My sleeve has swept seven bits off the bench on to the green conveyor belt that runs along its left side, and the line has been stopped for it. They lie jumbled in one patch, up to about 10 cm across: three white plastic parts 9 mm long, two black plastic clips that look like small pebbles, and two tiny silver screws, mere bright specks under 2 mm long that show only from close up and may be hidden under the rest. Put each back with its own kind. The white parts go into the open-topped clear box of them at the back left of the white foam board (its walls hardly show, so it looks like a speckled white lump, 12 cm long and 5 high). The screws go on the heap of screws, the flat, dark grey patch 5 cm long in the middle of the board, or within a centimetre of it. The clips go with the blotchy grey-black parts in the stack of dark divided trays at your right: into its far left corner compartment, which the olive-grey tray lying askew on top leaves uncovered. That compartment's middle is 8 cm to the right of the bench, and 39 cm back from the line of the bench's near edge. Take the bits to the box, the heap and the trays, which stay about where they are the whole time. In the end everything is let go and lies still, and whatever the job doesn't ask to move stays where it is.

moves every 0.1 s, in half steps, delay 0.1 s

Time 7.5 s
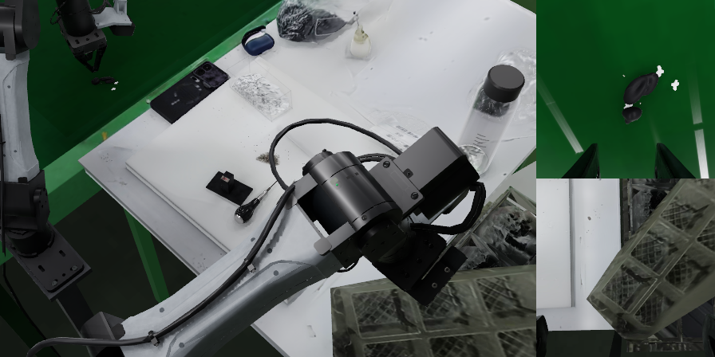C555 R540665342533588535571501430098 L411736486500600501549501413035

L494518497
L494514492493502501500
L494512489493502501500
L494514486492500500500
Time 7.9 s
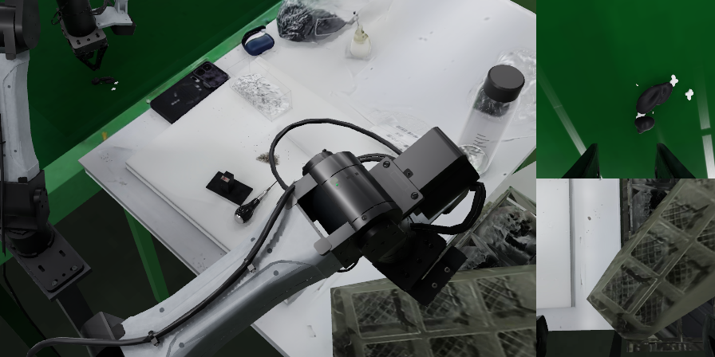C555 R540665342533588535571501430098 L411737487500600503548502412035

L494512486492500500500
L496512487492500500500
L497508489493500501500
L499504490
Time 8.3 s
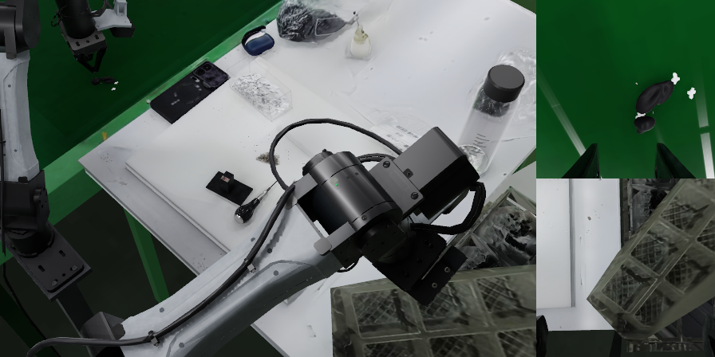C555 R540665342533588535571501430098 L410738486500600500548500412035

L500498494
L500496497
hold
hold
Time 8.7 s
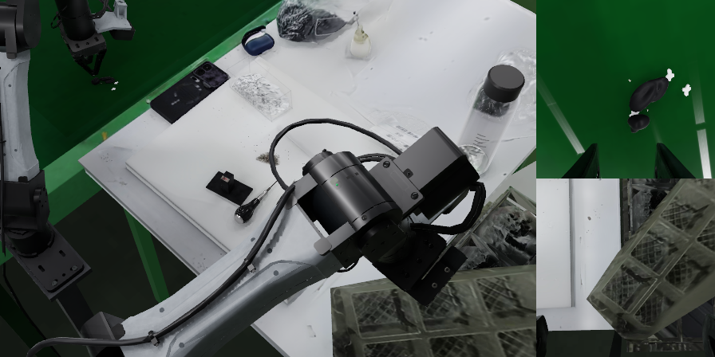C555 R540665342533588535571501430098 L410738485500600498548499412035

hold
L501496501
L501498501
L500498503
L501498501
L501498501
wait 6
L501510496
L504522490
L503528489
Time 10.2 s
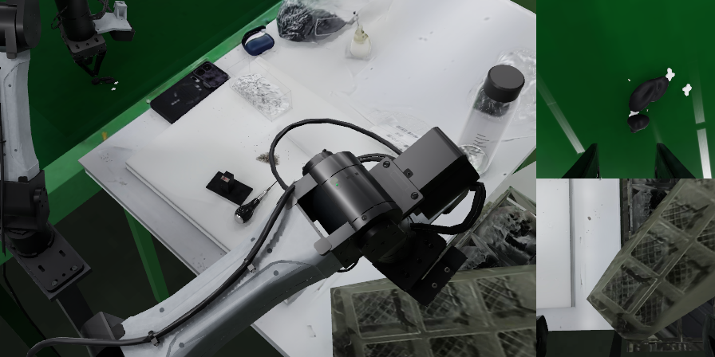C555 R540665342533588535571501430098 L410741483499600497548498412035

L503524494
L503518503
L503516506
L504516507
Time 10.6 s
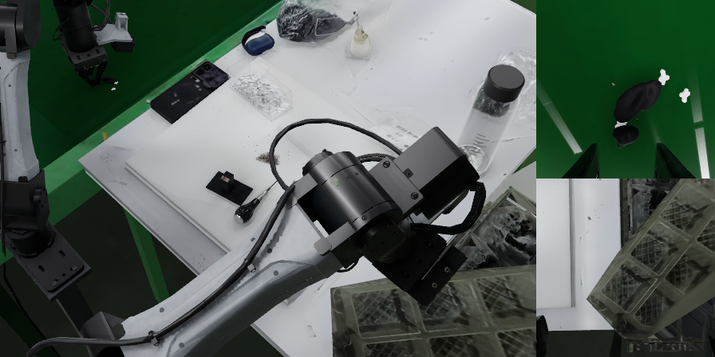C555 R540665342533588535571501430098 L410744482499600498548498412035

L503514506
L503514503
L503514500
L503514500
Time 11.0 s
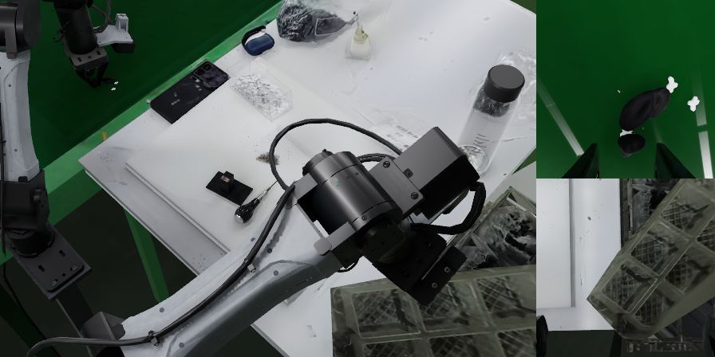C555 R540665342533588535571501430098 L410745483499600500548500412035

L503514497
L503516497
L503518494
L503518494
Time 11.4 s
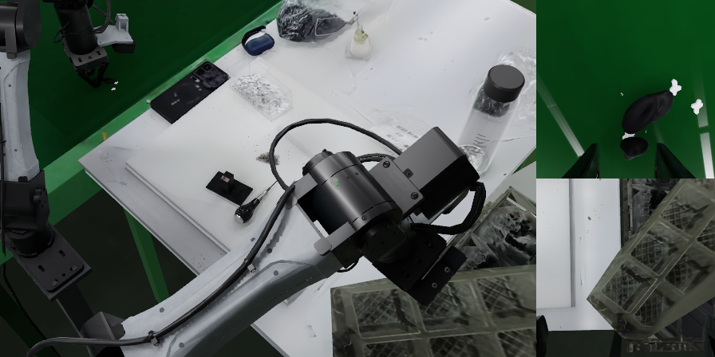C555 R540665342533588535571501430098 L410745483499600501548501412035

L503518494
L503516494
L503516497
L503516494
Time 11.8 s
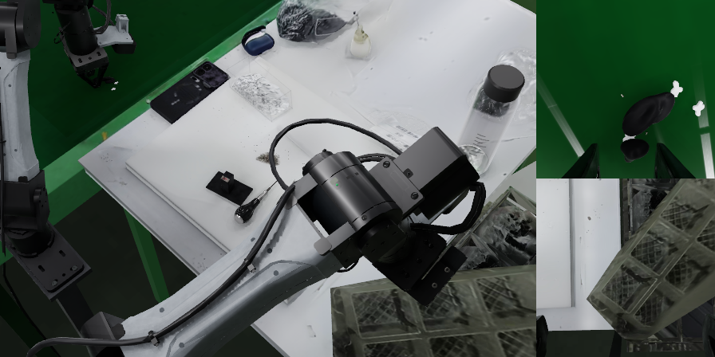C555 R540665342533588535571501430098 L410746483500600501548501412035

L503516494
L503514494
L501512496
L500506497
L500504497
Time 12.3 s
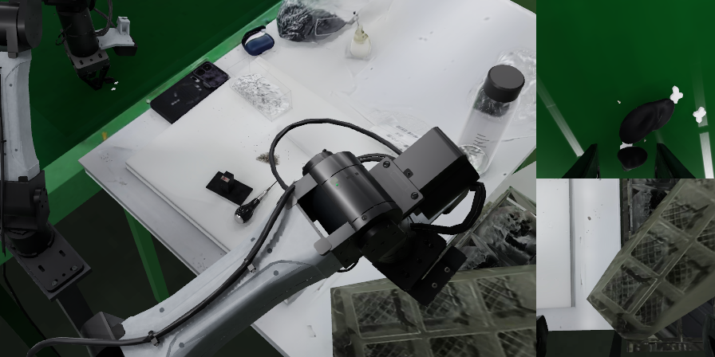C555 R540665342533588535571501430098 L410747483499600500548500412035

L500504497
L500504497499500499495
L500504497499500499495
L500504497499500499494
L500504497499500499494
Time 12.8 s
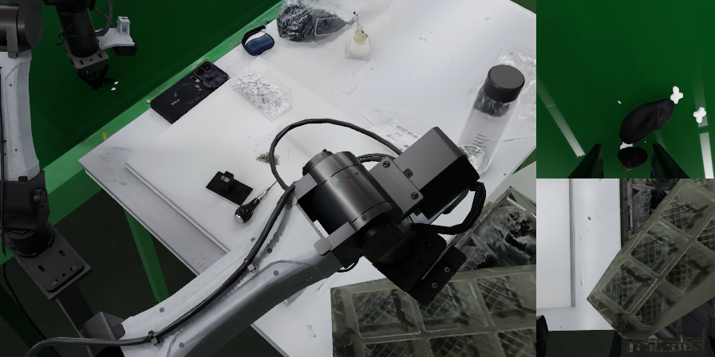C555 R540665342533588535571501430098 L410747483499600500548500412029

L500504497499500499494
L500504497499500499494
L500504497499500499494
L500504497499500499494
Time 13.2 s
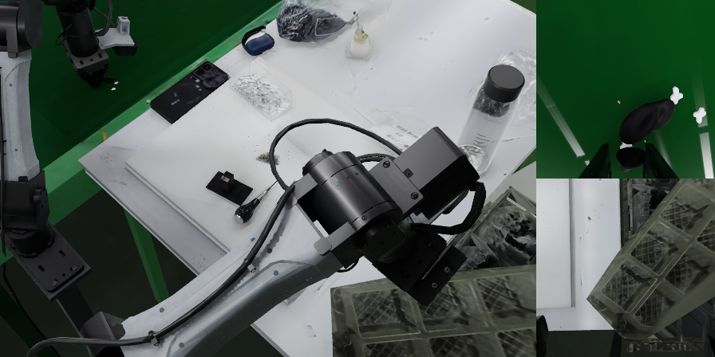C555 R540665342533588535571501430098 L410747483499600500548500412020

L500504497499500499494
L501504496499500499494
L501504496497500500494
L503504497497500500495
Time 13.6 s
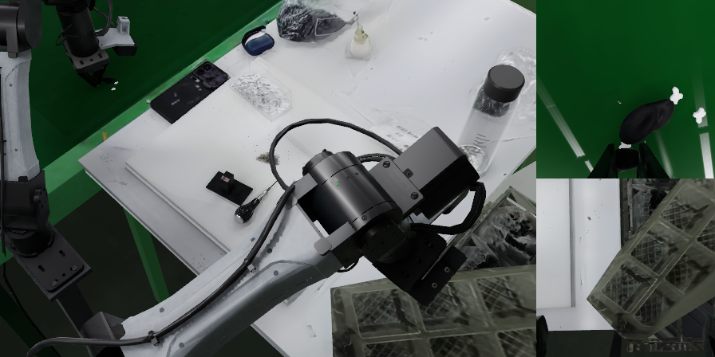C555 R540665342533588535571501430098 L410747483500600500548500412015

L500504497499500499495
L500490497497500500507
L500478497
L503468497
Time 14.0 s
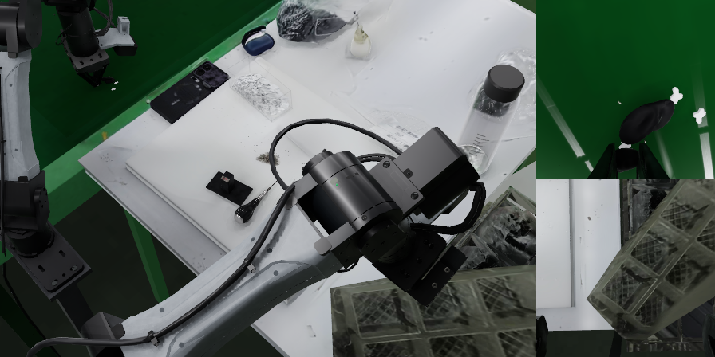C555 R540665342533588535571501430098 L410747483499600499548500412015

L501458499
L500460506
L501462510
L501466510
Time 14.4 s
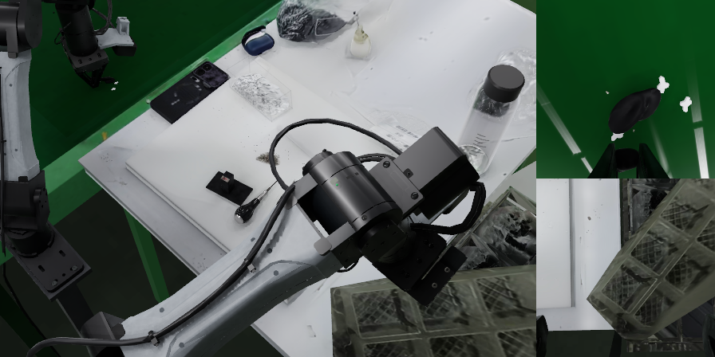C555 R540665342533588535571501430098 L410746481499600496548497412015

L501468513507500499500
L500468514507500499500
L501468516507500499500
L503470514507500499500
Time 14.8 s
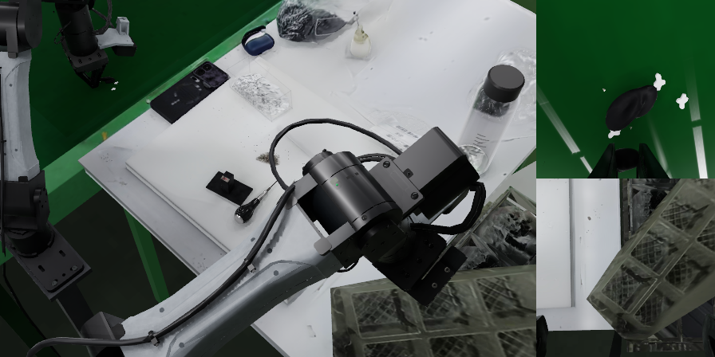C555 R540665342533588535571501430098 L410745481499600496548497412015

L503474511507500499500
L501480504
L501484504
L501492501
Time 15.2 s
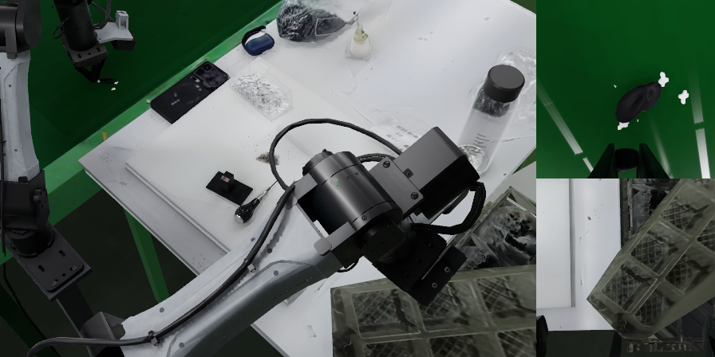C555 R540665342533588535571501430098 L410742483500600499548499412015

hold
hold
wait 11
L517460497507496499500
L534416497517490497500
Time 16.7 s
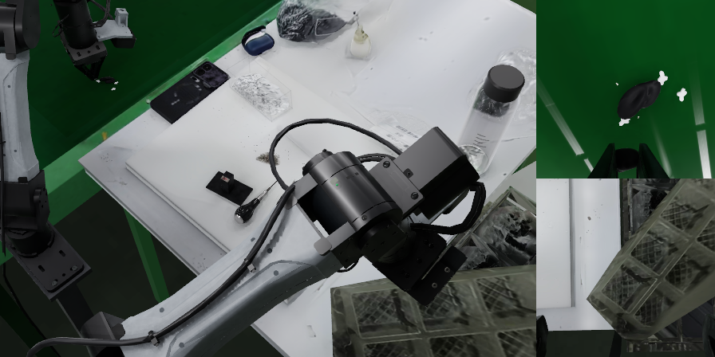C555 R540665342533588535571501430098 L411740482500600500549500413015

L562386471516474496500
L583376447511458494500
L601414409499442496500
L608454382486430494500
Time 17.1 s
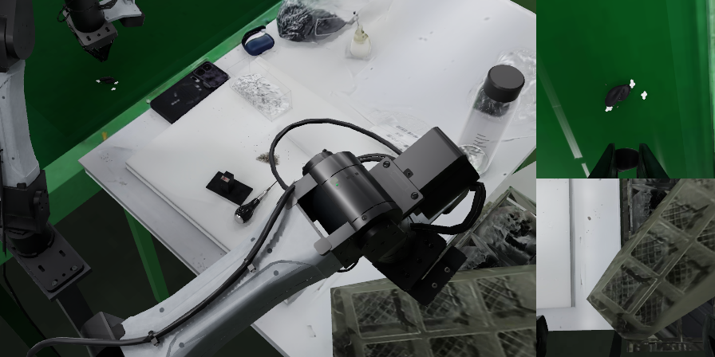C555 R540665342533588535571501430098 L423722478502599511560507420015

L611496368480420497500
L611514368482414499500
L610522372484410501500
L608522379489406503500
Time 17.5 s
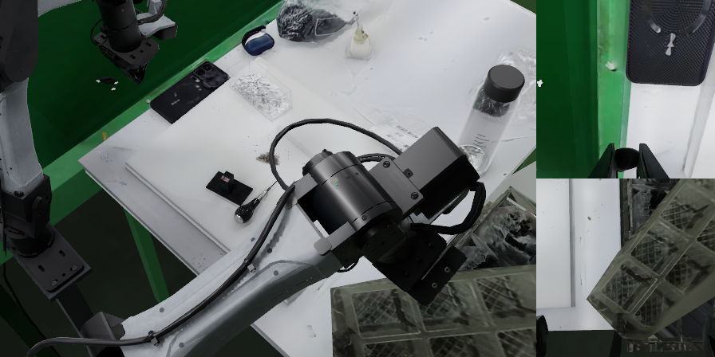C555 R540665342533588535571501430098 L444723456501600501582500442015

L603522388494402506500
L599524395496400507500
L585534415500406506500
L575546433503414506500
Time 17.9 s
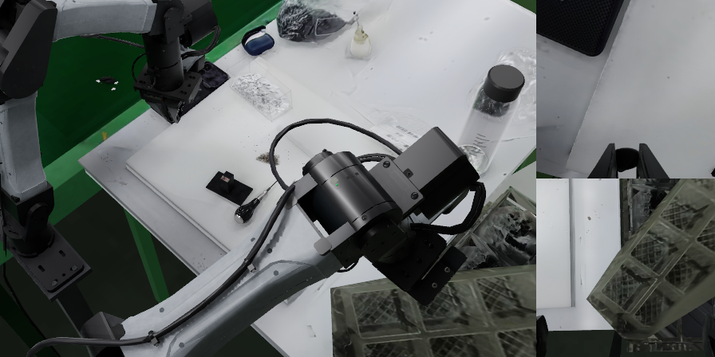C555 R540665342533588535571501430098 L463726435499600497598500482015

L552562456503436506500
L538570476503456503500
L523562494504472501500
L517548503506482500500
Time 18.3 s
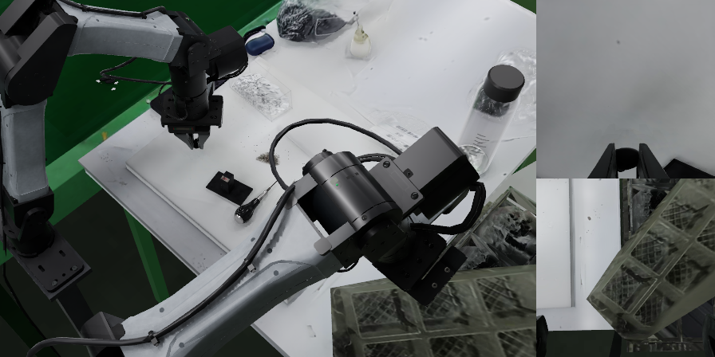C555 R540665342533588535571501430098 L469734429500600497600500503015

L513530510506490500500
L507522507504494501500
L500520506501498504521
L496520501501498507521
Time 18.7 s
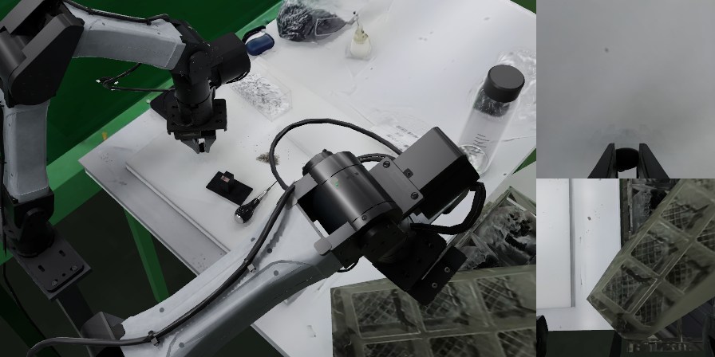C555 R540665342533588535571501430098 L471735430503600499600497506029

L494518500501500507512
L493520501500500508500
L493516501501500507500
L493510504
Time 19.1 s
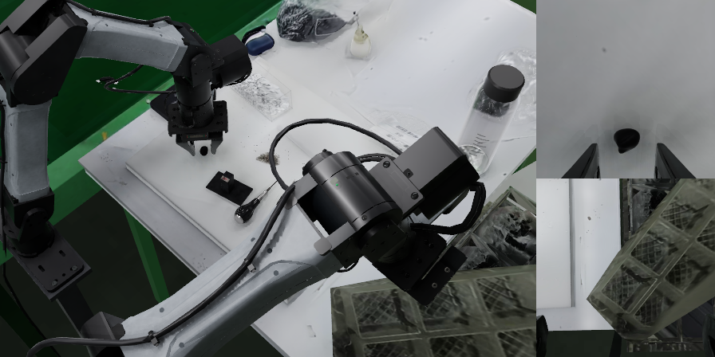C555 R540665342533588535571501430098 L471737429501600498600499507035

L496502504
L499500504
hold
hold
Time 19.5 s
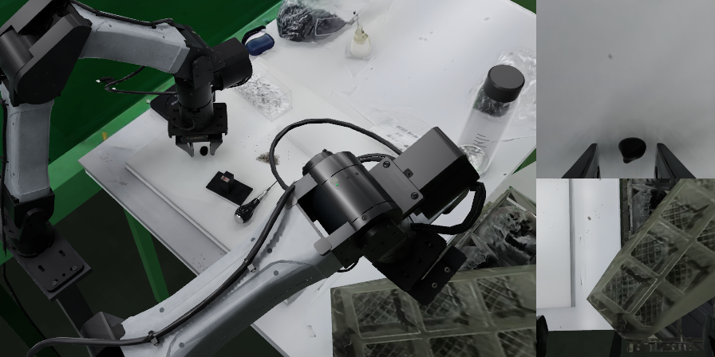C555 R540665342533588535571501430098 L470738430500600499600500507035

hold
hold
R480510526499490501500 L499472504500500497500
R459518550496480501500 L499446510503498494500
R438544579489472506491 L485424521501494496500
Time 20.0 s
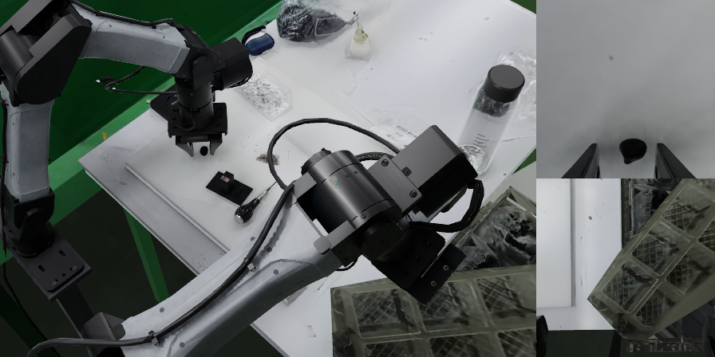C555 R537666345531588536575500434098 L470737430499600499600501507035

R432562591484472507491 L476404535501492496500
R430582599480474509487 L451416558500472497500
R430594605477478509491 L425440570497456503500
R427596608477478506487 L400472578494440506500
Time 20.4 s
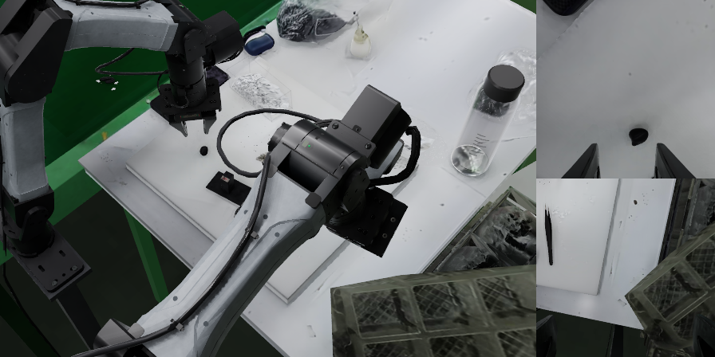C555 R521681364516594530589499454080 L462727440499600499597501523035

R427594608479480504491 L391486587493428504500
R427592608480478503487 L390496594494422503500
R425594606480478503491 L394502598494420503500
R424596605480476503487 L399512597493420504500
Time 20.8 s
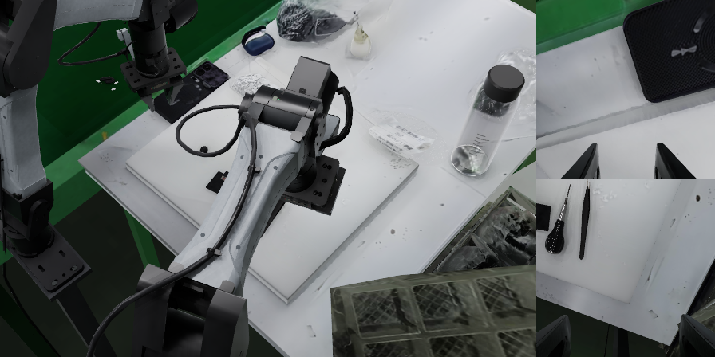C555 R507697381509598519596497471063 L444728456498600496579504561035

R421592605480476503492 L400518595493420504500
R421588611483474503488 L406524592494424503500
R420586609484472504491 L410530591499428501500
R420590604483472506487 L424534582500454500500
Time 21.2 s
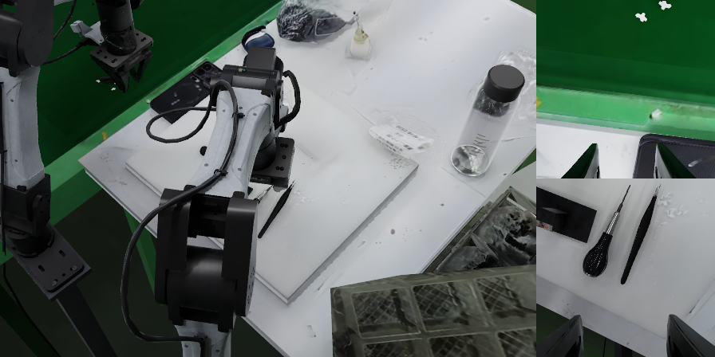C555 R495712397505599509599497486050 L429733470498600493553507585035

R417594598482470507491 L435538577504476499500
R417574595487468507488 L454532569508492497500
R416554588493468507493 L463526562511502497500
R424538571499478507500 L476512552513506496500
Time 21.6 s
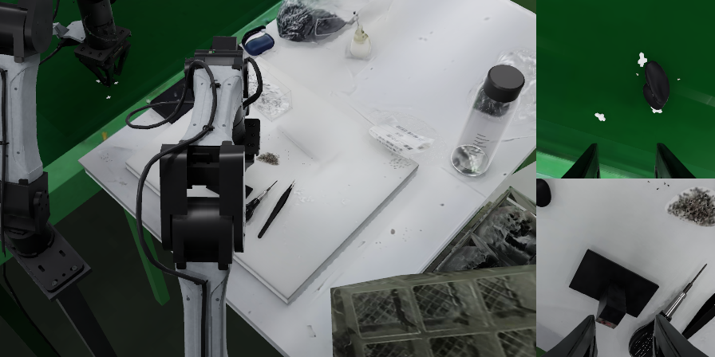C555 R481727418502600507600498503034 L420740480499600494542506591035

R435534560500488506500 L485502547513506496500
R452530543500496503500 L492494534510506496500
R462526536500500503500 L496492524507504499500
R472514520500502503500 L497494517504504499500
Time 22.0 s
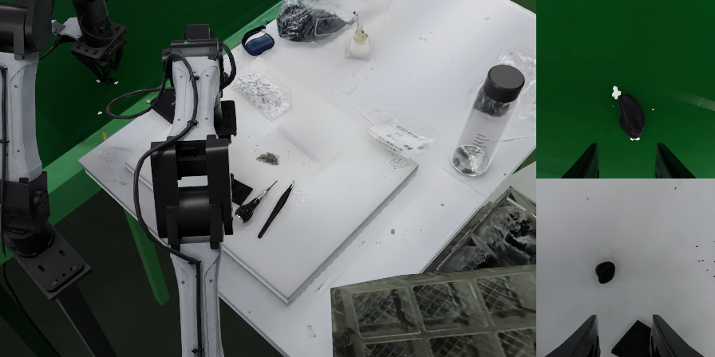C555 R473730428500599512600499508034 L419741483500600498543502590035

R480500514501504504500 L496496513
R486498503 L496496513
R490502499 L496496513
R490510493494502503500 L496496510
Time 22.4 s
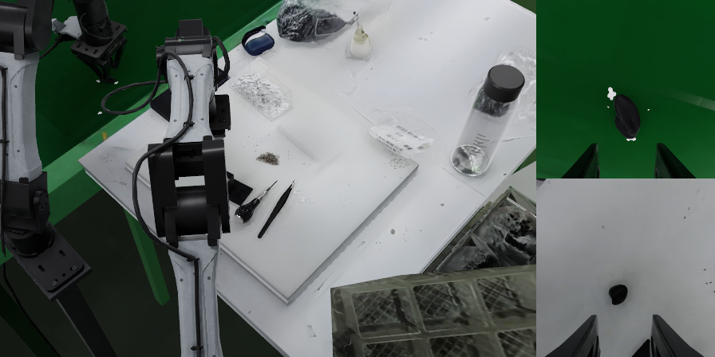C555 R472729431500599515600499507034 L419740484500600499544501590035

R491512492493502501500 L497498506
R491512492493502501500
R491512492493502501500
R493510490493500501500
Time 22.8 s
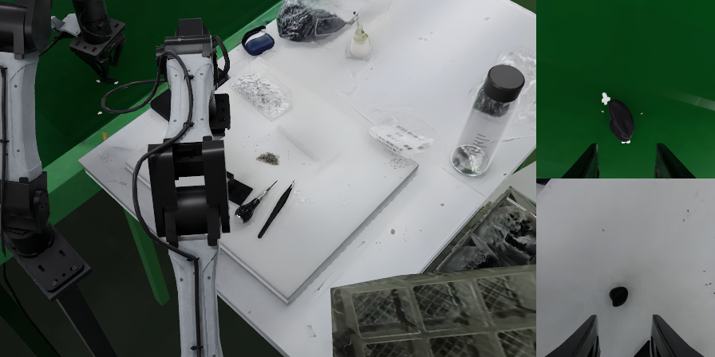C555 R472730431500599515600499506034 L418740485500600499545501589035

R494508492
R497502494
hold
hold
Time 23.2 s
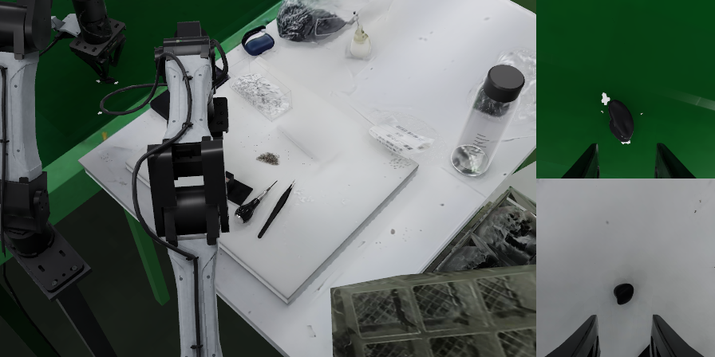C555 R471731430500599512600500506034 L418740485500600499545501589035

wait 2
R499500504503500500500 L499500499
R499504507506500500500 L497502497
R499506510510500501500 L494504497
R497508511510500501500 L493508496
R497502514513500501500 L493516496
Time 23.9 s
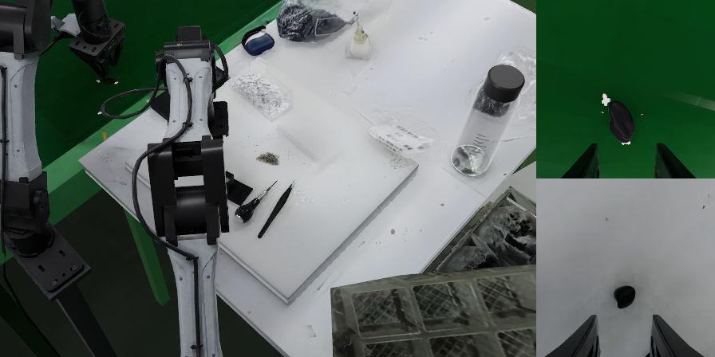C555 R471736428499599510600500506034 L418740485500600500544500590035

R497490523517500500500 L494524494
R499494518516500501500 L497532492
R497490517516500501500 L499532490
R499488516513500501500 L499530490
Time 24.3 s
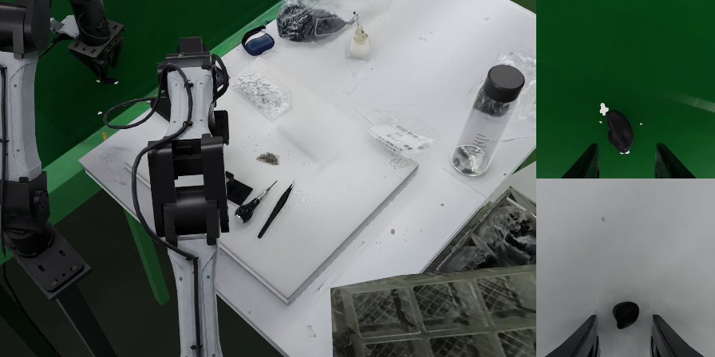C555 R471739429499599512600500506034 L417743485500600500544500590035

R499492516511500500500 L499524493
R499496516511500500500 L499520493
R499500513510500501500 L499520493
R500502511508500500500 L499518490
